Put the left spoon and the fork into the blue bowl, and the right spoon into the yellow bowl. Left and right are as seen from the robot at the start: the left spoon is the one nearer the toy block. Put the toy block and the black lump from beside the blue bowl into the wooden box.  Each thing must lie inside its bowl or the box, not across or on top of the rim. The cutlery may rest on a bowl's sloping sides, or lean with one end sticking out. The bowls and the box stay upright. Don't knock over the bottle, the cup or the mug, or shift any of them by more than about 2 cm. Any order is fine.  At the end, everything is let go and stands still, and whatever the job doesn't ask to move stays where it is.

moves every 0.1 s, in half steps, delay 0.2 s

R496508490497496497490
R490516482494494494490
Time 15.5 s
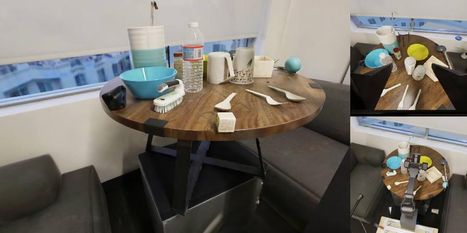C527 R551473388453563562581503559087

R479536459487486487491
R469548441483480483491
R459566419476470476489
R455576407475464472494
R452580401476462468492
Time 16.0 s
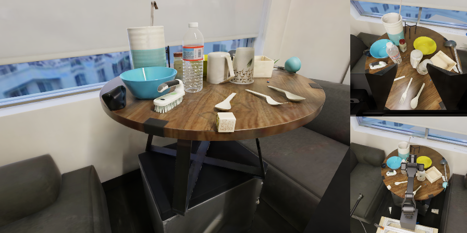C527 R546481378453573550574502567063

R452580401477460466500
R452580401479460465500
R453582402480458463500
R452580404483458463500
R453578402486458463500
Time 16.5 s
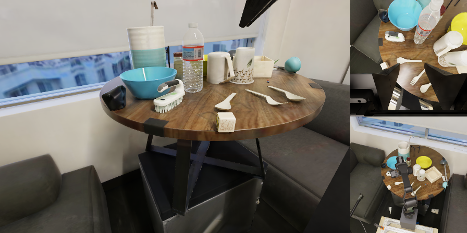C527 R533502353466592518547500588053

R453578405489460463500
R456576411491464463500
R466566429494472472500
R473558445497478477500
R486544472499488487500
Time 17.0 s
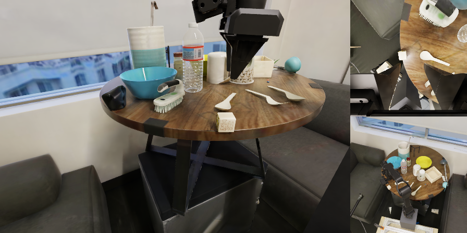C527 R522522329494600500515501599052

R494532489499494496500
R500516500
R499506501
hold
hold
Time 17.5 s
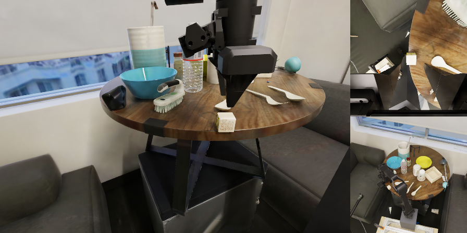C527 R520531323502600499507501600052

R501514499500502500500
R501530499499506499500
R501550499
R500560500
R500548500
R501528501
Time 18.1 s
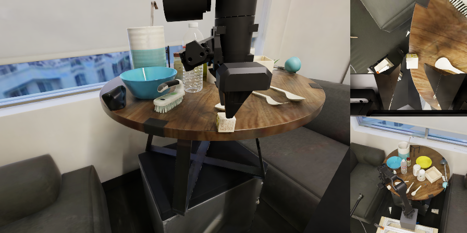C527 R520538323502600498509501600052

R500512500500500500460
R500506500500500500460
R500502500500500500463
R501502501500502500475
R500500500500502500476
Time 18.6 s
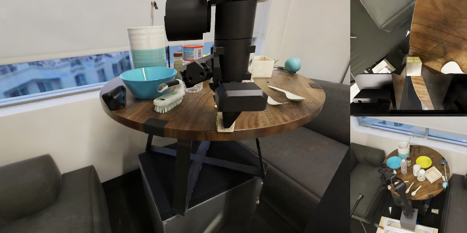C527 R520543323502600498509502600025

R500500500500500500476
R501486501
R501474501
R513454518501510501490
R526442537500518503490
R548436565500532503490
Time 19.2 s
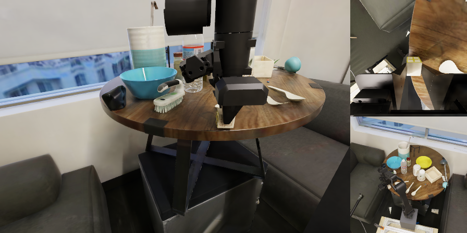C527 R521540324502600498510502599025

R562434585501544504490
R574440596501552504490
R574442599501556504490
R575446603501558504490
R574448602501560504490
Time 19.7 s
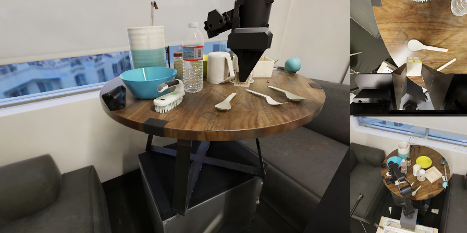C527 R535525343499600499543502590025

R577452605501562504490
R574454607503562506490
R572460609501560504490
R572464612501560504490
R571472613500558503490
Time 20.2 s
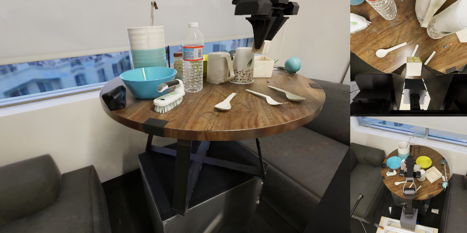C527 R554512370496600502582502557025

R568476616503556503490
R562490619501550501490
R557502622500548503490
R544524617497544503490
R534540613496538501490
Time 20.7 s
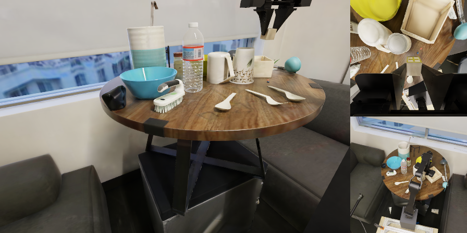C527 R572508399496600505599504512025

R514564588493528499490
R503578565490522499490
R487594538490516499490
R482602521490512499490
R486588509493506499490
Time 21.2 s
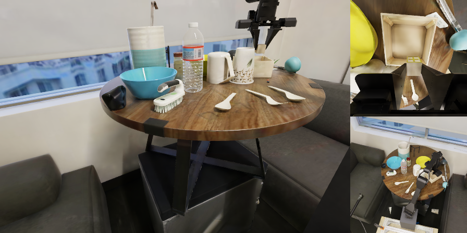C527 R578523421498600500599502485025

R492566506
R499538504
R499524501
R500508500
hold
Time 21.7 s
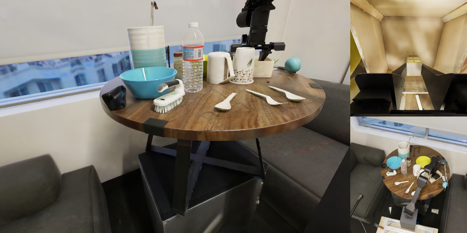C527 R575541423499600496598501481025

hold
hold
R500498500500500500515
R500498500500500500515
R500486500500500500515
R500476500
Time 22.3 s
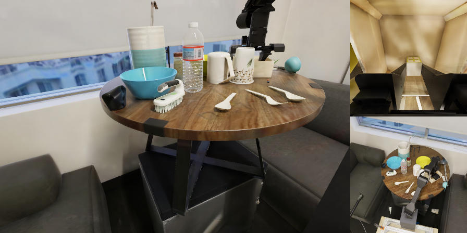C527 R575541423498600496598501481033

R507450499
R516430499503502500500
R524432487507504501500
R527446476507502501500
R525466446508498500500
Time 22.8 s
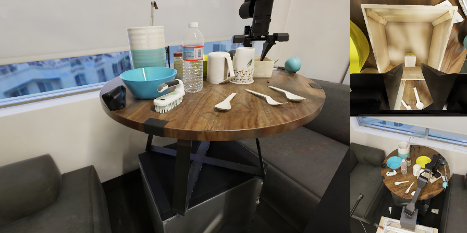C527 R577531422498600497598501480039

R524474422510496499500
R513490402511492500500
R505498390513488499500
R491512381511484497495
R483518381511482497495
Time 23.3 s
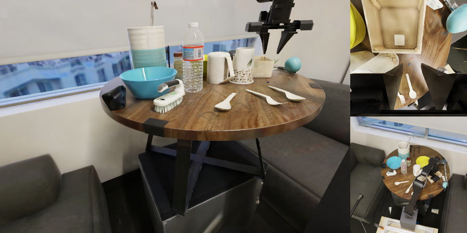C527 R582523405498600505599503484039

R476522391510480499500
R476524400508480497500
R479526425507482499500
R483526446506486500500
R491524475503494500500
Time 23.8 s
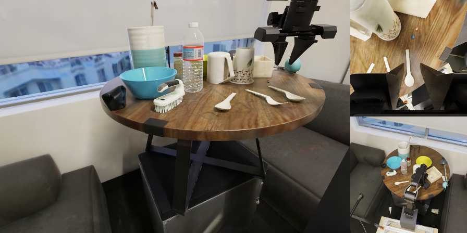C527 R577527377499599513600501501034

R497522492
R500512500
R500506500
hold
hold
